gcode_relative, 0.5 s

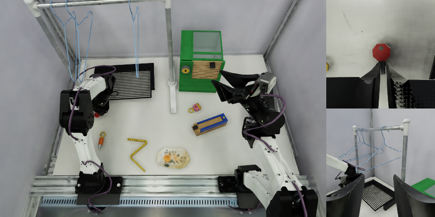R 263 -175 420, 54 65 53, 78 -63 -1, 45. L 354 352 31, -11 57 -82, 99 15 -3, 11. Camera -174 -13 980, 50 4 -87, 0 -100 -4

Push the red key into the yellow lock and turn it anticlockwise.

T1 G91 G1 X18.0 Y22.3 Z-52.4 A-7.3 B4.2 C3.7 S45.5
T2 G91 G1 X-12.6 Y-33.0 Z31.9 A-1.9 B2.7 C-10.6 S0.0
